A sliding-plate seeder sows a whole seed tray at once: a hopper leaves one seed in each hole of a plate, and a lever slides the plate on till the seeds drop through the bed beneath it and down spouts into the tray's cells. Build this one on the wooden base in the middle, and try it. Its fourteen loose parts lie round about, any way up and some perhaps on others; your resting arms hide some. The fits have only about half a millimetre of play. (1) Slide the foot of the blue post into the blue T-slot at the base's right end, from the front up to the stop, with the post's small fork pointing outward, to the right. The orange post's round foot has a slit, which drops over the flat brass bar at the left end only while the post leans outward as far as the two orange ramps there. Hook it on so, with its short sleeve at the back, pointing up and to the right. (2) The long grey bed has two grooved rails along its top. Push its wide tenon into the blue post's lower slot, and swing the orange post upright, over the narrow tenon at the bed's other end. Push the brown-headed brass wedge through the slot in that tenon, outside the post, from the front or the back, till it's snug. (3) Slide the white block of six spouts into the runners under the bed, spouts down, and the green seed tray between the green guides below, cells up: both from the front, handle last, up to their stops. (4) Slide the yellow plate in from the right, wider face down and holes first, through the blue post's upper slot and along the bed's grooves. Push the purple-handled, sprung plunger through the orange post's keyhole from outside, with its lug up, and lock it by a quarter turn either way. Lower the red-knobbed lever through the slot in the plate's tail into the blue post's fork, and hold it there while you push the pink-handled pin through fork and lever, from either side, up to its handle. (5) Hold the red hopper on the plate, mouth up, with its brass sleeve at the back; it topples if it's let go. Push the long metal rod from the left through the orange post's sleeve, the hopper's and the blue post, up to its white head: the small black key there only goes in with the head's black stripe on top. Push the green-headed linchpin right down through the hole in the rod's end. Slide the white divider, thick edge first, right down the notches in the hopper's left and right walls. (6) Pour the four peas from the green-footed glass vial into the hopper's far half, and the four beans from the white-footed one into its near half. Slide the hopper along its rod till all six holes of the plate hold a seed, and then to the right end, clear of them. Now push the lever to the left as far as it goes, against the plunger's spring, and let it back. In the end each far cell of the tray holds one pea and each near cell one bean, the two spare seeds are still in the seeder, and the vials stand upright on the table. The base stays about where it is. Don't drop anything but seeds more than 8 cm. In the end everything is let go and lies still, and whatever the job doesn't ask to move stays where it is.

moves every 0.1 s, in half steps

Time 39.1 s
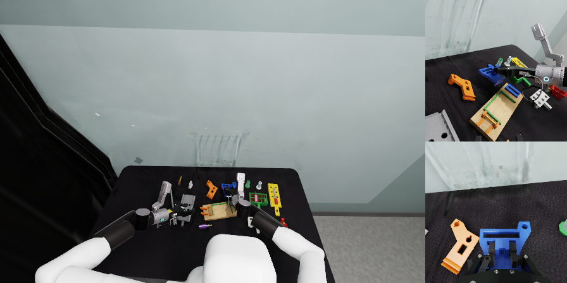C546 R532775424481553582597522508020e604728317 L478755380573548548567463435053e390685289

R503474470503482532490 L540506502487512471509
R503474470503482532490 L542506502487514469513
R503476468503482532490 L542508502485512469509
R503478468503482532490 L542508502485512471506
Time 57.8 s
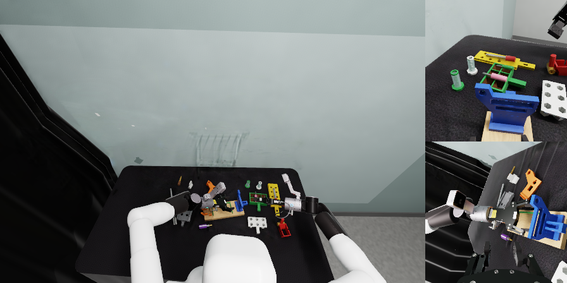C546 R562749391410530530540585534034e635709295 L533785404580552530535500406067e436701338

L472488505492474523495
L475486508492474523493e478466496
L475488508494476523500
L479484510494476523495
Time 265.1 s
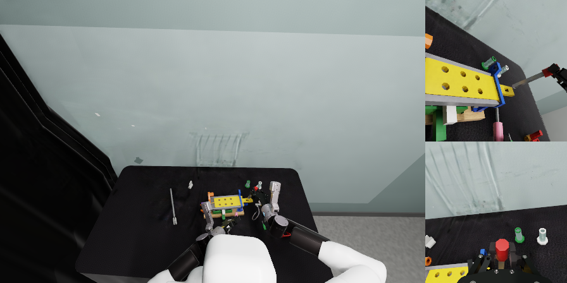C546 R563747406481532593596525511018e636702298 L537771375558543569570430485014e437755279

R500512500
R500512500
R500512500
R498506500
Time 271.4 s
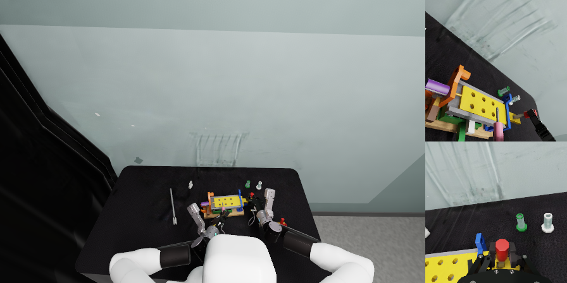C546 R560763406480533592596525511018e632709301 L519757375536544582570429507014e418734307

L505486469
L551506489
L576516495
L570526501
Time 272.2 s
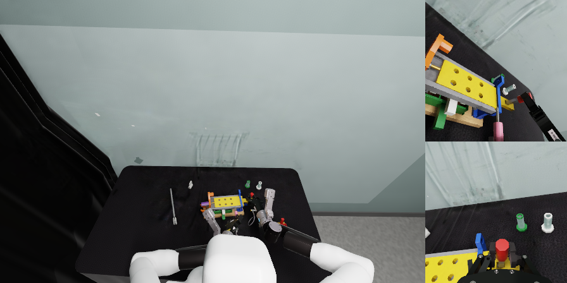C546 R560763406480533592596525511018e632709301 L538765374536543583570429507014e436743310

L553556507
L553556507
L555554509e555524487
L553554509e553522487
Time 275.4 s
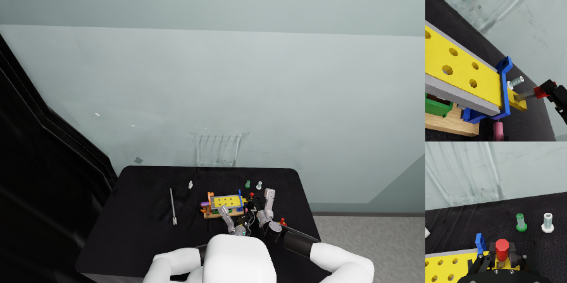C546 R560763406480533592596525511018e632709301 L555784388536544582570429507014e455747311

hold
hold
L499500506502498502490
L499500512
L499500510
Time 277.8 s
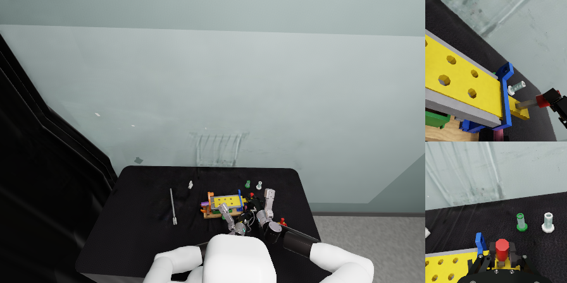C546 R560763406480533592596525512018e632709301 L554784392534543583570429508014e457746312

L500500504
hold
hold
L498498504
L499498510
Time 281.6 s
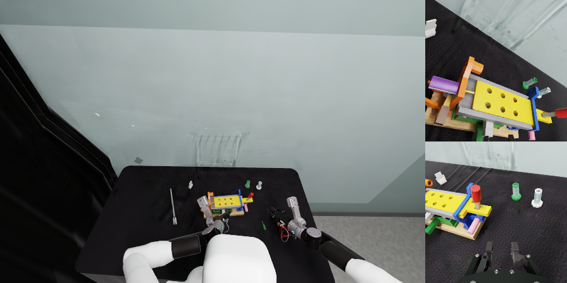C546 R584768386450545574586517548027e644692278 L519770381523563574583448518030e427736313

R563520482495478490500 L422492499490500517500
R543512492497490492500 L452490503495500511500
R541512492497490492500 L452492501495500511500
R542516482495480492500 L437496496491500515500
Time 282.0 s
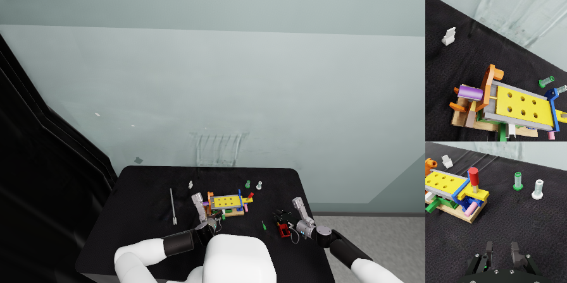C546 R592771383443550565580514559027e644691277 L508770380517570569588458521032e420731313

R561520482495478490500 L420494500490500517500e450448503
R561520484495478490500 L421492497490500517500e450442503
R557520485495478490500 L418490500492500519500
R557520485495478492500 L421494497490500517500
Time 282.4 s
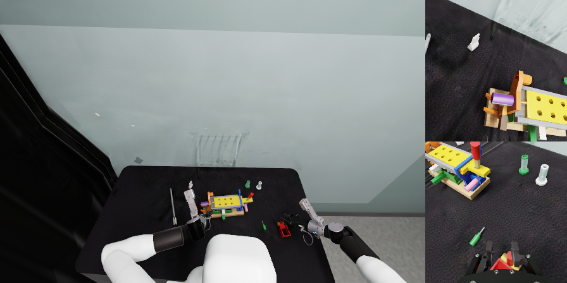C546 R603775378436556552569513571027e644691278 L493770378509578562593471523032e411721312

R549522489495484494500 L419496498490500517500
R541526492497488494500 L422498499490500517500e463448491
R531526491497488494500 L421500497490500519500e465444493
R518526496498494496500 L422506499490500519500
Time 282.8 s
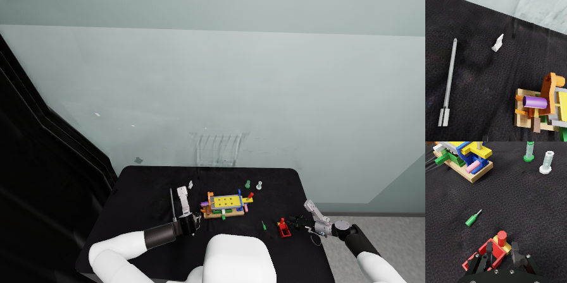C546 R611779377433559545563512577027e643694282 L478771377499584555596485524032e405713310

R502524502 L423516497490500519500
R494522501 L423522497488500517500
R496514498 L429532497489500513500
R500508498e500510496 L436534500495498511500e480468484
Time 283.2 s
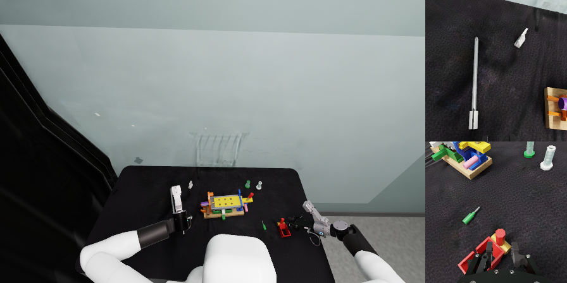C546 R610782377433559545562512577027e642695284 L464776376491587548597497524032e401709307

Re499508494 L443536495495498509500e483470488
L458522500497500506500
R500504496 L468522501
L476522502
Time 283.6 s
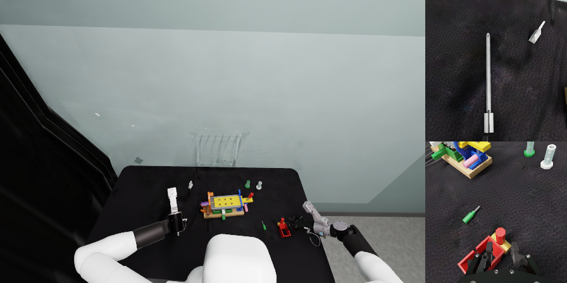C546 R610783377433559545562512577027e642696284 L457782375488588547597500524032e398705305

L478524500
L482518500
L484516500
L488510499e496488502
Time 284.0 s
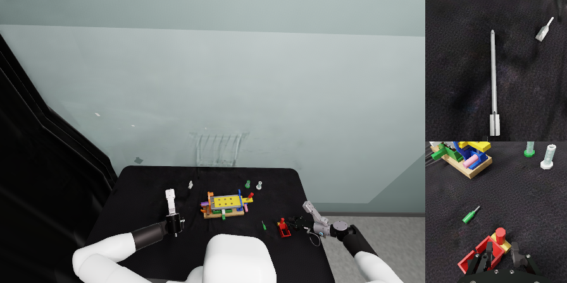C546 R610783377433559545562512577027e642696284 L455785375488588546597500524032e398705303

L492510501e499488506
L495508507
L495510507
L499512506
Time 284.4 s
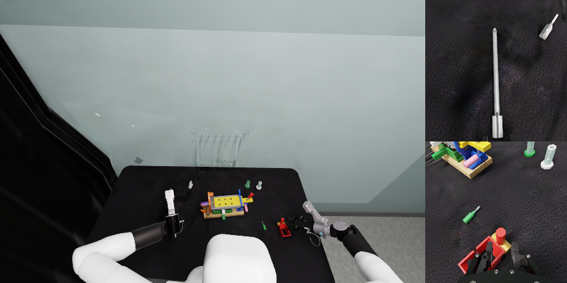C546 R610783377433559545562512577027e642696284 L454787376488588546597501524032e398704304

L500508502
hold
hold
hold
R491508507502498500500 L499514508
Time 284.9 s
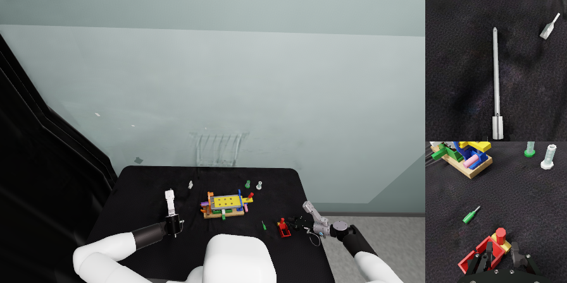C546 R610783377433559545562512577027e642697284 L454788376488588546597501524032e398705305

R481516512504498500500 L497526514502500498500
R477518514504498502500 L495528513
R483516510 L495524509
R487514507 L497518508
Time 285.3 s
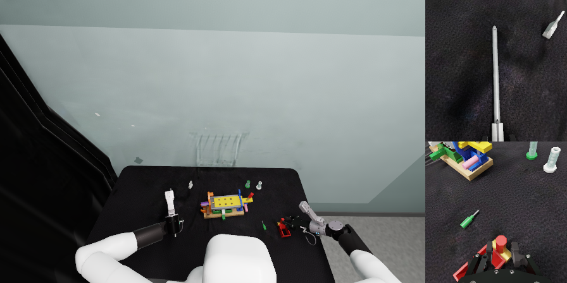C546 R606785380432558546562510578027e641699286 L453793379488588547597500524032e399706305

R489512507 L497516508
R489512507 L497514508
R494508505 L498508504
R494508503 L498508504
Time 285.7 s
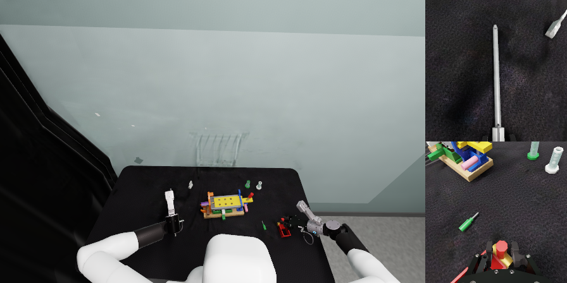C546 R605787381432558546562510578027e641700288 L453795380488588547597500525032e400707306

R494510505 L499512506
R490510505 L498512504
R494506503500500500473 L500506502500500500468
R500502500500500500473 L500502500500500500468e501492506
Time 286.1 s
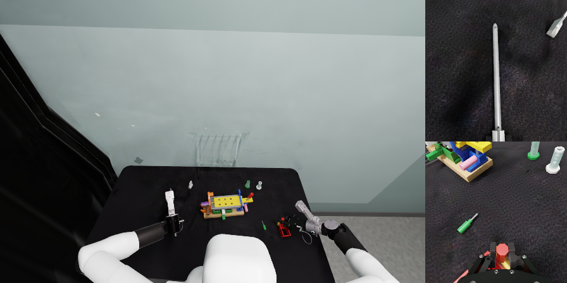C546 R603788382432558546562510578016e640701288 L453797381488588547597500525019e400708307

R500502498500500500484 L500500500500500500480e501492506
R500502498500500500485 L500500500500500500483
R500502498500500500485 L500500500500500500483
L498500500500500500483
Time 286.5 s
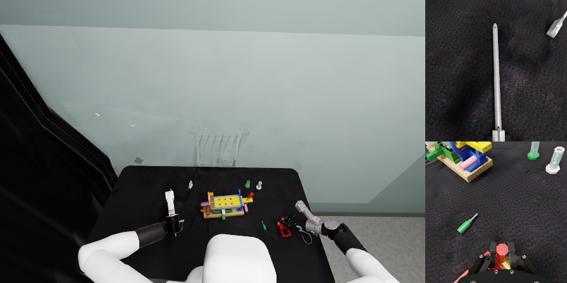C546 R603788382432558546562510578016e640701288 L453797381488588547597500525018e400707307

hold
hold
hold
hold
R500474500 L500474500
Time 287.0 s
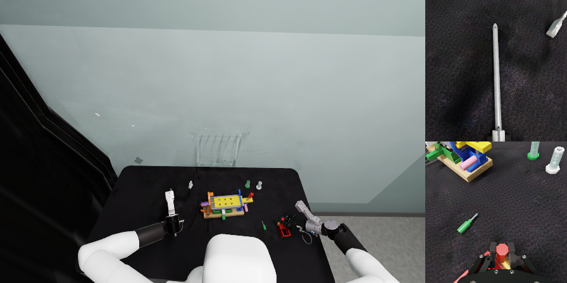C546 R603788381432558546562511578016e641700288 L453797380488588547597500524018e400706307

R498448500 L500446500
R483408514 L497420512502504500490
R468384521506500501490 L492410519504510500490
R462388524508498501490 L490434519504516500490
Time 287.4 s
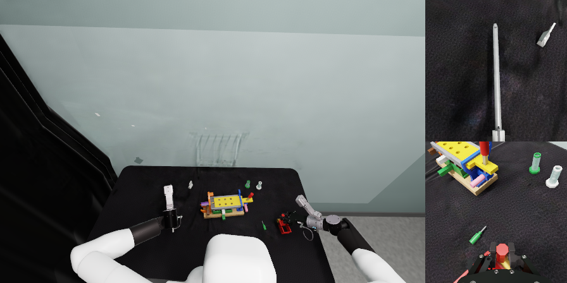C546 R599773381432558545562511578016e643694283 L452784381491588547598500519018e397701304

R468408521508498501490 L493464515504522500490
R468418521508500501490 L495482511502524500490
R479444516 L495488507502514502490
R477442514 L493488507502514502490
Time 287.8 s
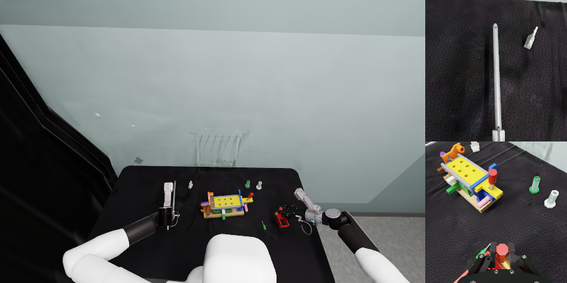C546 R594761384432557546562509578016e644690280 L451780383498588548600500505018e395698301

R473434515 L495486509500522500490
R466416521506498501490 L491484511502524500490
R477440516506498501490 L489488511502514502490
R470450519506500501490 L491490509502514502490
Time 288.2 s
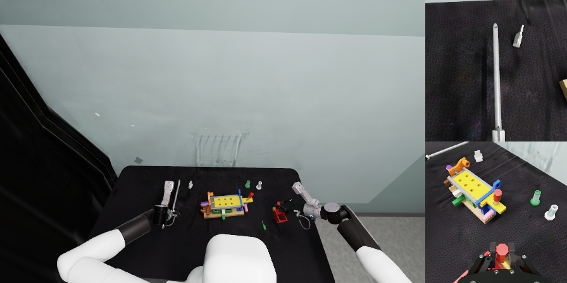C546 R589751386432557547561509578016e644689279 L451779384505588548600500491018e393696298

R456450520 L493486511502522500490
R440438524506498501490 L489486511502524500490
R458456518506496501490 L489490509502512502490
R454472520506498501490 L491490509502514502490
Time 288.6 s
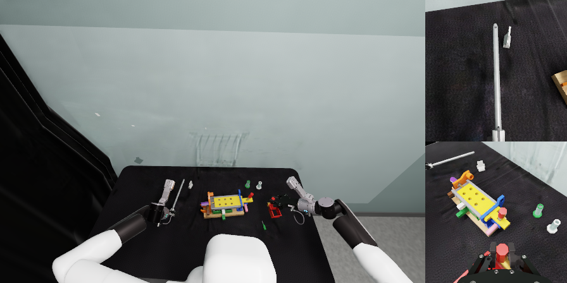C546 R581744389432556548561508579016e644689282 L450777385512587547597500476018e392694296

R442482526 L493488511502522502490
R420478526506498501490 L487488513502522502490
R448482519504496502490 L491490511500514500490
R447486517504496502490e490520527 L491492511500514500490
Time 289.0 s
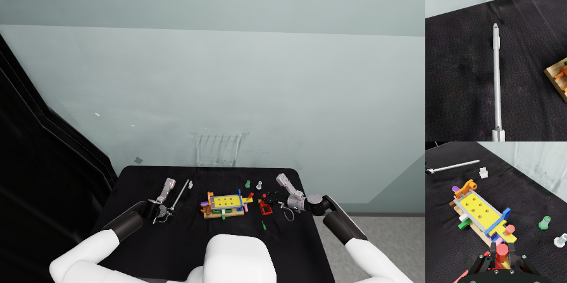C546 R570743393432555548561506579016e642691287 L449776386518587545593500463018e392693295

R442488528e487524533 L491490513502520502490
R422490525 L487488513502524502490
R445492517 L491490509502514500490
R447488517504498502490 L489492511502512500490
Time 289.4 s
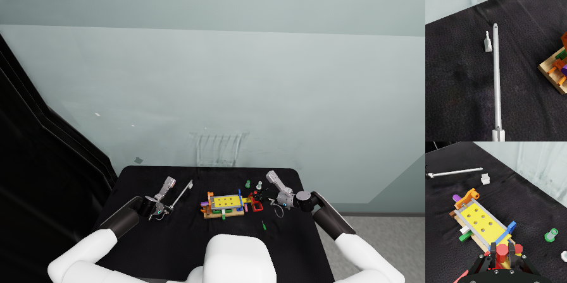C546 R559743397432555549561506579016e640695294 L448774387524587542587500450018e391692294

R440488526 L491492511502522500490
R422486525506498503490 L489490515502524502490
R448486519504498504490 L491492513502514502490
R450490519 L497492512502514500490
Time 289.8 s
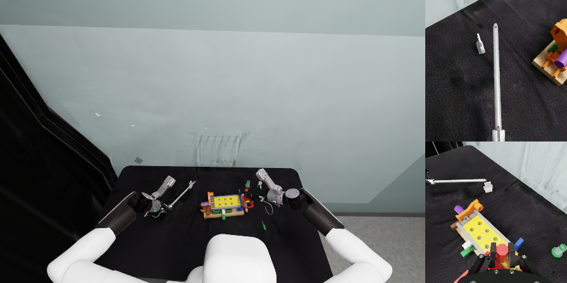C546 R547743400431553549561505579016e636697301 L446774389529587539579501439018e392692295

R442492528504500502490 L497492512502522500490
R422490527506498501490 L494490517502524500490
R450490521 L495492513502514500490
R452496519 L495492513502516500490
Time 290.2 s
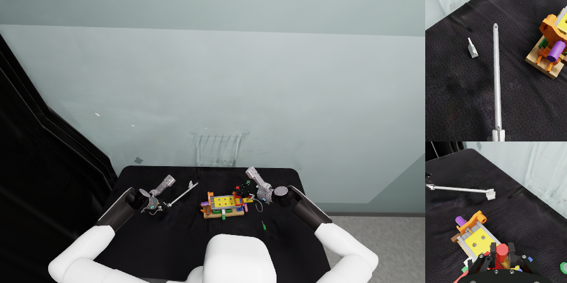C546 R536743404431553550560503580016e631700308 L445773390535587535570501428018e392691297

R444504527 L497492512502522500490
R426510525504498502490 L494490517502524500490
R451504517e470526525 L497492512502516500490
R457514516e470528521 L495494513502516502490
